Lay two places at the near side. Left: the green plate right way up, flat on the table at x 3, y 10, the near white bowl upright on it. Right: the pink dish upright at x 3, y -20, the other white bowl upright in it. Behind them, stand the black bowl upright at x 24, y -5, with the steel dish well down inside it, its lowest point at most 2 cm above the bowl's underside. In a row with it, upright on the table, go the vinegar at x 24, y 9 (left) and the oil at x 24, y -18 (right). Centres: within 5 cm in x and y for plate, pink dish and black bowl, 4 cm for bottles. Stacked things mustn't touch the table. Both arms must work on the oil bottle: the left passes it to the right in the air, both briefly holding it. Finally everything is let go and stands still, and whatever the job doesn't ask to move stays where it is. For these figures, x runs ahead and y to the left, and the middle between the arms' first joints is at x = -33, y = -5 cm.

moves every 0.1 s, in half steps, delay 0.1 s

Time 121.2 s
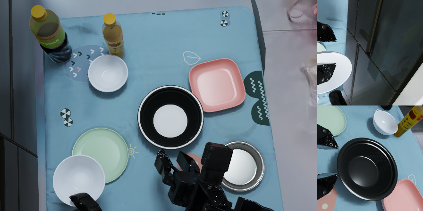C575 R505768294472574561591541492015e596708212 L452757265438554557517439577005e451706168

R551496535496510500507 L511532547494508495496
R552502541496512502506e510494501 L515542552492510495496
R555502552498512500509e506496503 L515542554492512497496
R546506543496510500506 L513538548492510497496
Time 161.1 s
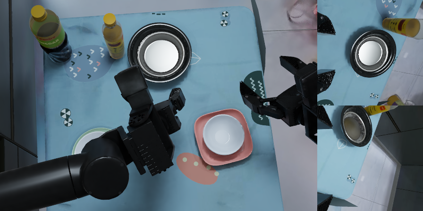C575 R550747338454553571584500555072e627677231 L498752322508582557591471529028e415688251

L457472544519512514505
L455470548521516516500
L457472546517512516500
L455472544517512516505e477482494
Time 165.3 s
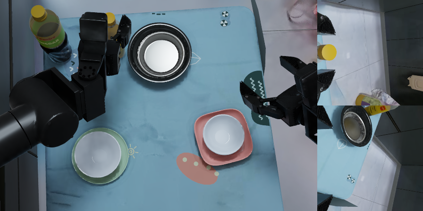C575 R550747338454553571584500555072e627677231 L470741365507553585600500492026e407676255

L500464498
L500446502
L501434508e488488497
L499454508e494496497
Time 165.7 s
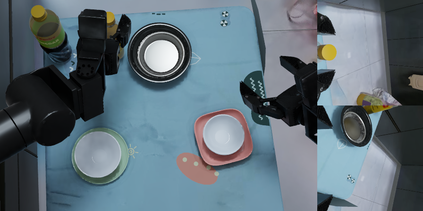C575 R550747338454553571584500555072e627677231 L470736363507554584600501491026e405674255

L499478506
L500496502
L500496502
L500494502
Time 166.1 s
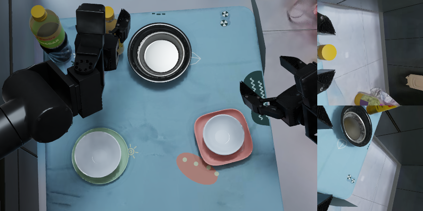C575 R550747338454553571584500555072e627677231 L470732364507553584600500491026e405673255

L500494502
L500496502
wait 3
R480496500502496502500 L503476486500512500490
R458490500502494502500 L509454473500522500490
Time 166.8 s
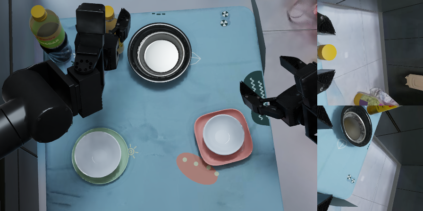C575 R550747338454553571584500555072e627677231 L470732364507553584600500491026e404673255

R438486500502492502500 L519444470500528500490
R428480501504490502500 L533450467500530500490
R438482500504492502500 L531462473500524500490
R440484500502492502500 L538478478500520500490
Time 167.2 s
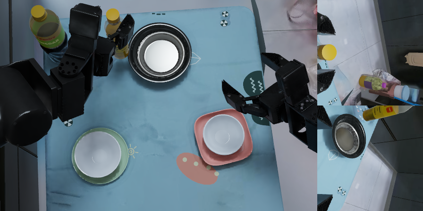C575 R538744338449551569581500559072e624681233 L475722357524553581596500471026e397666252

R434484499502492502500 L555490477500522500490
R442484500502492502500 L552494479500520500490
R440486498502492502500 L552500485500514500490e513514507
R434484499504492502500e466532515 L556508487500514500490e521522512
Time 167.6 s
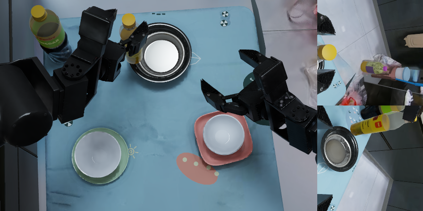C575 R526741338445549567577501563072e619686237 L484720354535553577591501458026e397665252

R450486499502494502500e473526509 L547508489500510498490
R453490503502494502500 L539510490500508500490
R444490513504494500500 L545510492500510500490
R436502518502494502500 L551512489498512500490
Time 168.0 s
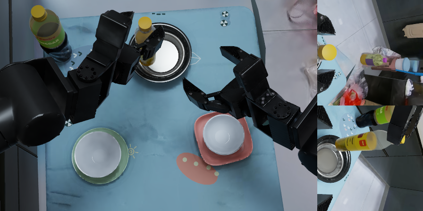C575 R515738339441547566575500567072e613691240 L493721352540553575588501452026e401668254

R447514525 L543510490498510500490
R463522530 L533506495500506500490
R469524529 L527506495500506500490
R484518519 L517506496
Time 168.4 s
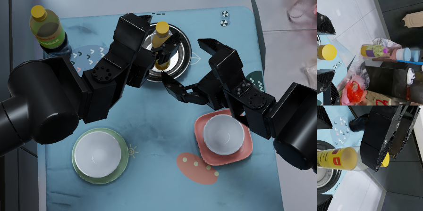C575 R505740343439546565573501568072e605695245 L500722350545553572585500447026e404669257

R486514517 L506504499
R484514519
R484512515
R489512511
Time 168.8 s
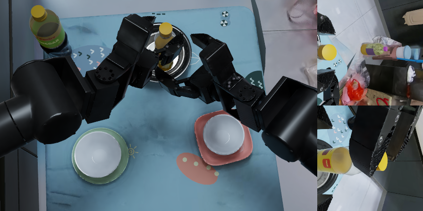C575 R501743348440547565573501568072e600697248 L502723350546553571584500446026e405669257

R491510511
R489510509
R493508507
R491506507
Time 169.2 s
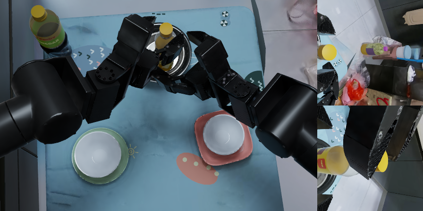C575 R499745350440547565573501568072e597698249 L502723350546553571584500446026e405669258

R491506507
R491506507
R496506504
hold
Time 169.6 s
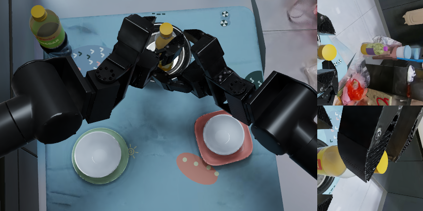C575 R498746351440547565573501568072e596698250 L502723350546553571584500446026e405669258

R500502500500498500460
R498500500500498500460
R500500500500500500460
R502502500500500500460
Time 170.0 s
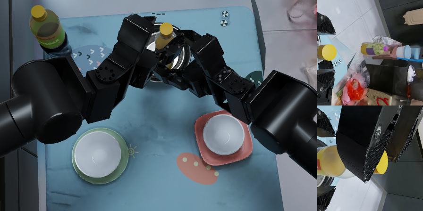C575 R498746351439547564573501568046e595698251 L502723350546553571584500446026e405669258

R502502498500500500460
R500502498500500500460
R500502500500500500460
R502502500
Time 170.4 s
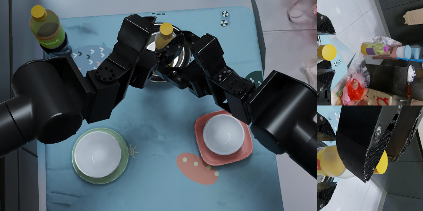C575 R498746351439547564573501568041e595698251 L503723350546553571584500446026e405669258

R500500500
R500500500
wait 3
L500500500500500500528
L500500500500500500528
L500500500500500500525
L500500498500500500512
hold
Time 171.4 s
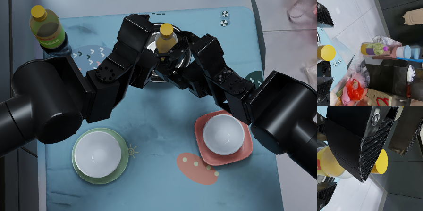C575 R498747351439547564573501568041e595698251 L503723350546553571584501446051e405669257

hold
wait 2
L486486479
L472470457
L454464453500498500500
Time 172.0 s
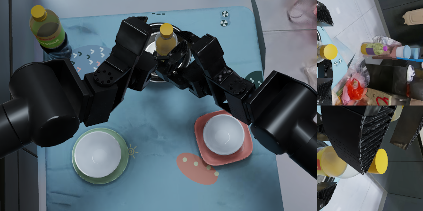C575 R498747351439547564573501568041e595698251 L501721347546553571584500446053e402668256

L448466459
L443470464498496502500
R516500502 L437486486496492502500
R530498505 L431498507498490502500
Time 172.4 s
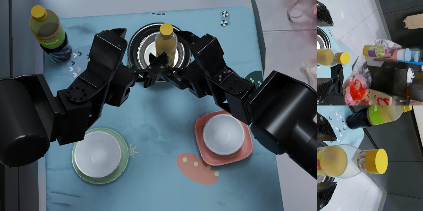C575 R498746351439547564573501569041e596698250 L491715339544554572585500448053e393664248

R541500508 L424508515498490502500e477498468
R527498507 L451506511498494502500e488504479
R533498509 L448510513496492502500
R545498511 L440512514496492502500
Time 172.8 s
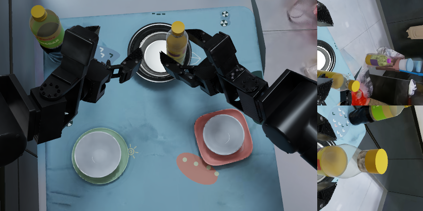C575 R504746352439547564573501569041e600696250 L479715341540556573588500452053e389662242

R563498516 L422516518496488504500
R541500510 L451510511496494502500
R539500510 L453510511496494502500
R547502509 L440510514496492502500
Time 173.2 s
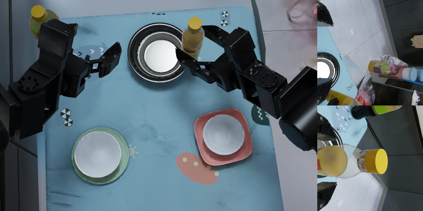C575 R512746354439547564572501569041e604694248 L468717344535558573590500457053e386660239

R559502516 L432510517496490502500
R549518517 L432510517496490502500
R539530516 L430510519496490504500
R531532513 L442508514498492504500
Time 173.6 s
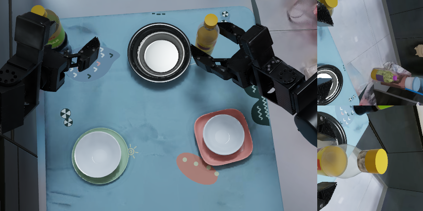C575 R521747357439546564572501569041e607692248 L455719347530561574593499463053e385659237

R513540509 L446506513498492502500e495506487
R499546510 L442508514498492502500e497506488
R499538506e476520498 L453508511498492502500
R501530506e478516498 L463508508498494502495
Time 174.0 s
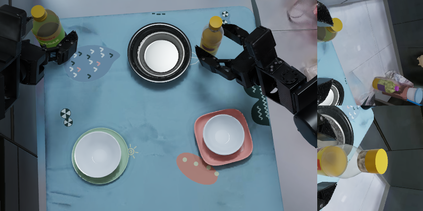C575 R523754358439547564572500569041e604694248 L444720350525562575595500468053e384659235

R501528508 L465508507496496500495
R502530504 L463508506496494500500
R502526502 L467504507
R500520502 L475504506500496502500
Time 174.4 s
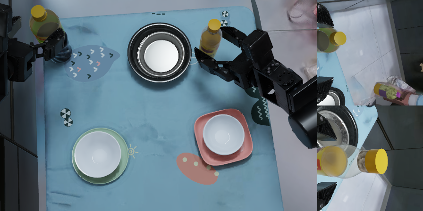C575 R524760360439547564573501569041e600697248 L438722351523563574596499471049e383658234

R500518502 L475504506
R500514500 L481502506
R500510500 L485502505
R500510500 L488502503498498500500
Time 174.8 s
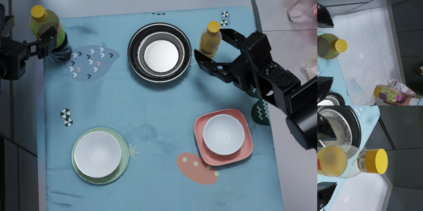C575 R524763360439547564573501568041e599698248 L435722352521564574596500473049e383658233

R498512500 L486502503
R500514500 L483502504498498502500
R500510500 L485502505
R500506500 L494500503
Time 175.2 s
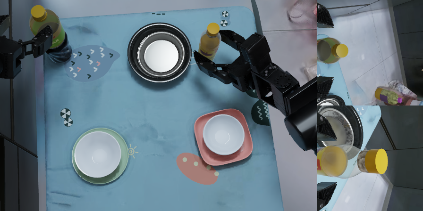C575 R524764360439547564573501568041e598698248 L432723353520564574596500474049e383658234

hold
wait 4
R500502500500500498528 L501508510
R500502500500500498528 L504516519
R500502500500500500525 L508524525
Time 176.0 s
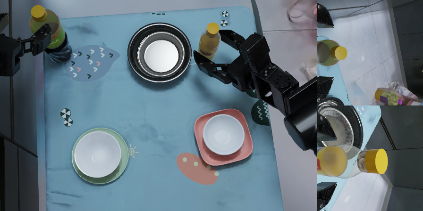C575 R523765360439546564573500569041e597698248 L432723354519565574597501474049e383658234

R500500500500500500514 L510528525
R516486485500500500506 L508526523
R529474473 L508524521
R540466464 L506522519
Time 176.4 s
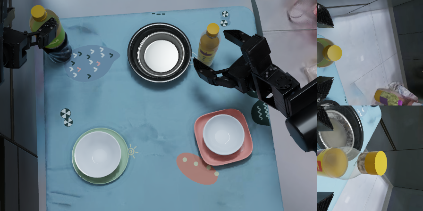C575 R524764359439547564573500569067e599698248 L433727359520564574597501474049e386661239

R536460459 L507520515
R534462461 L505516511
R530466465 L503514508
R518480480 L502510504
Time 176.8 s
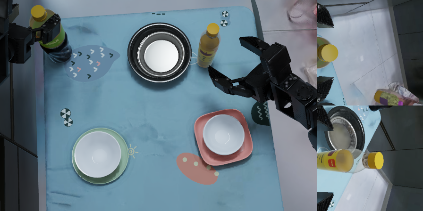C575 R531757351439547564573500569068e610693241 L434730363520564574597501474049e389663242

R507492493 L502506500500498500460
L502504498500498500460
L504504498500500498460
R504500500 L504504498500502498471
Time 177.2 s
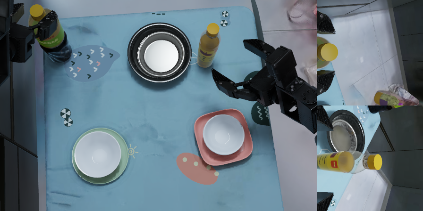C575 R533755349439547564572500569068e613692239 L434731363518564574597501475030e389663243

R504500500 L504504496498502498471
L500504498498500500471
R511488489500500500505 L500492498
R522478478500500500505 L500478498
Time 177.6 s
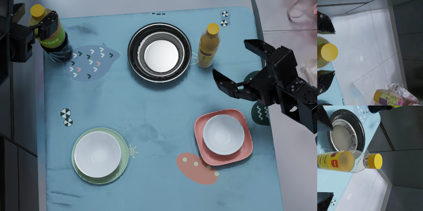C575 R534754348439547564573500569068e614691238 L434731363519564574597501474030e389663243

R524478478500500500505 L500468500
R516480479 L497456506
R510484483 L497462510
R509488489 L497478510
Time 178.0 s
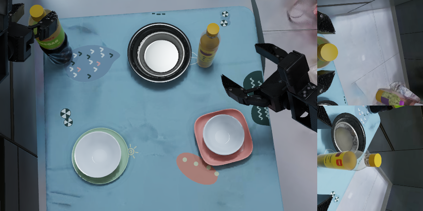C575 R538750344439547564573501569073e619687235 L435728362519566573597500474030e389662242

R507492491 L497488506
R504494496 L497490506
L497490506
L497490506
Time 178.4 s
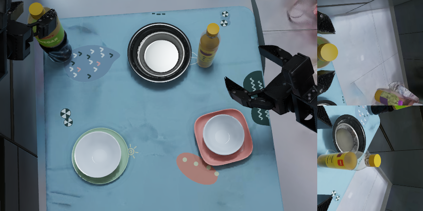C575 R539749343439547564573501569073e620685234 L435727362520565573597500474030e389661242

L497490506
L498492504
L500496504
hold
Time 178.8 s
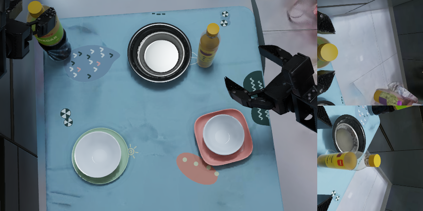C575 R539749343439547564573501569073e620685234 L434726363519565573597500474030e388661242

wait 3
L525500490
L548500479
L573502469
L576504465
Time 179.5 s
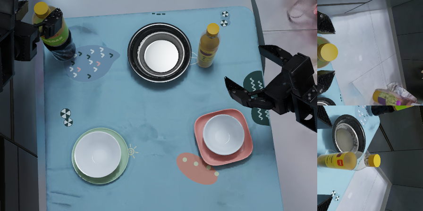C575 R539749343439547564573501569073e620685234 L440725361518564574597501475030e389662243

L551504477
L546504478
L546504478
L544504480
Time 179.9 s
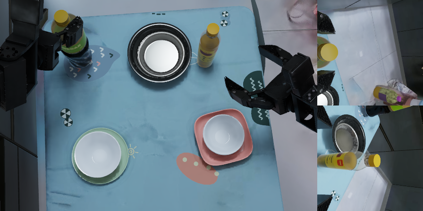C575 R539749343439547564573501569073e620685234 L450725357518564574597501475030e390663243

L538506482
L530508485
L534510483e508522499
L523518486e508522497
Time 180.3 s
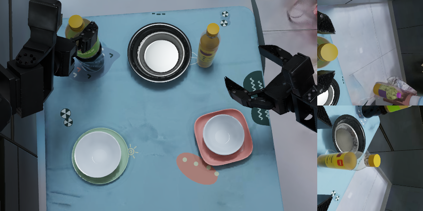C575 R539749343439547564573501569073e620685234 L456725355519564574597501475030e391665244

L511522491
L507522493
L507520493
L505520494
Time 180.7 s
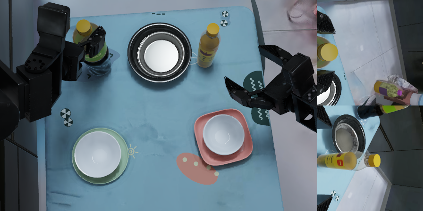C575 R539749343439547564573501569073e620685234 L459728353520564574597500474030e393668244

L502520496
L500520496
L501518494
L501514494
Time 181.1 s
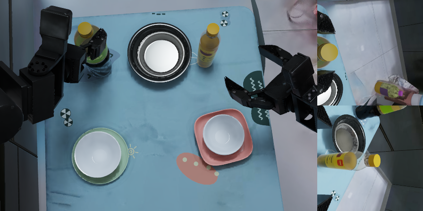C575 R539749343439547564573501569073e620685234 L460730353519564574597501474030e393669244

L502508496
L502506496
L500506496
L500506498
L500504498
L500504498
L500504498
hold
L500502498500500500528
L500502498500500500528
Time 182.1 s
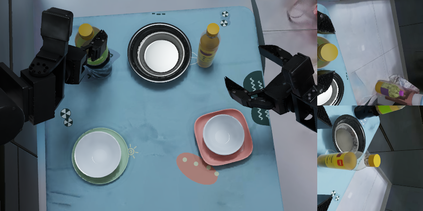C575 R539749343439547564573501569073e620685234 L460731353519564574597500474030e393670244

L500502498500500500525
L500502498500500500512
hold
hold
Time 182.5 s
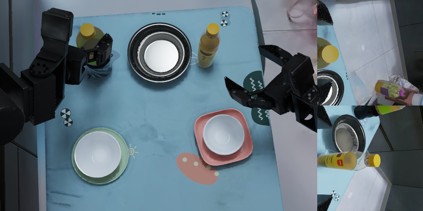C575 R539749343439547564573501569073e620685234 L460731353519564574597500474056e393670244

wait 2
L494482483
L491466469
L488454459500500500508
L488448457500500500508
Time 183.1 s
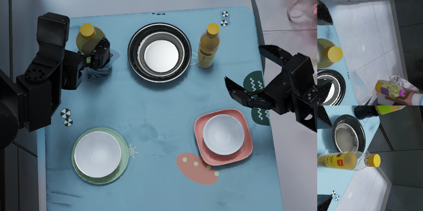C575 R539749343439547564573501569073e620685234 L459729349519564574597501475056e391668242

L488448459500500500510
L490452463502500500507
L491458467502502500507
L493462469
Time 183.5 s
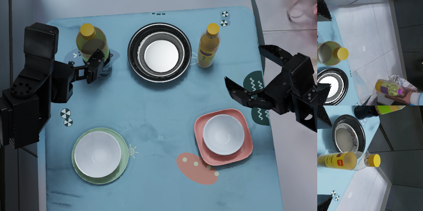C575 R539749343439547564573501569073e620685234 L456719340519565574597501475067e385663235

L492466475500500500505
L494470477
L496476483
L495478485
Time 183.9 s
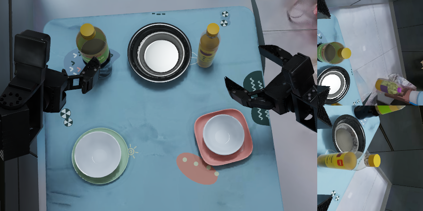C575 R539749343439547564573501569073e620685234 L455713334519565574597501474072e382659231

L497486492
L498492500
L500498502
hold
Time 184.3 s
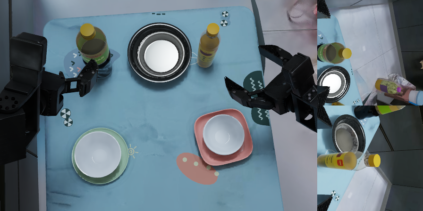C575 R539749343439547564573501569073e620685234 L455711333519565574597501474073e381658230

hold
hold
hold
hold
